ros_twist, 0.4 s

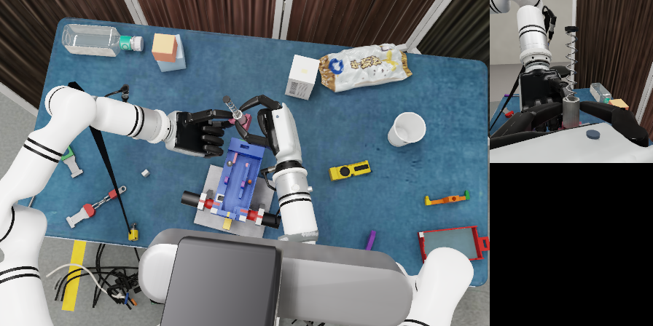R 464 27 287, 19 98 -9, 98 -18 2, 16, tips -10 80 128, -8 120 133, -15 88 81, -33 87 76, -52 92 73. L 470 37 253, 34 -91 23, -2 -25 -97, 15, tips -7 79 136, -5 118 142, 6 89 89, 23 90 84, 42 97 82. Camera 197 -20 1105, 21 3 -98, 13 -99 0

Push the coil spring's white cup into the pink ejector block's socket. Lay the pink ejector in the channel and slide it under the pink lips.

right_twist: {linear: {x: 0.000, y: -0.004, z: -0.010}, angular: {x: 0.00, y: -0.03, z: -0.11}}
right_gripper: {position: 0.000}
right_thumb: {thumb_x: 0.000, thumb_y: 0.000, thumb_z: 0.000}
right_index: {index_x: 0.000, index_y: 0.000, index_z: 0.000}
right_middle: {middle_x: 0.000, middle_y: 0.000, middle_z: 0.000}
right_ring: {ring_x: 0.000, ring_y: 0.000, ring_z: 0.000}
right_little: {little_x: 0.000, little_y: 0.000, little_z: 0.000}
left_twist: {linear: {x: 0.000, y: 0.000, z: 0.000}, angular: {x: 0.00, y: 0.00, z: 0.00}}
left_gripper: {position: 0.000}
left_thumb: {thumb_x: 0.000, thumb_y: 0.000, thumb_z: 0.000}
left_index: {index_x: 0.000, index_y: 0.000, index_z: 0.000}
left_middle: {middle_x: 0.000, middle_y: 0.000, middle_z: 0.000}
left_ring: {ring_x: 0.000, ring_y: 0.000, ring_z: 0.000}
left_little: {little_x: 0.000, little_y: 0.000, little_z: 0.000}
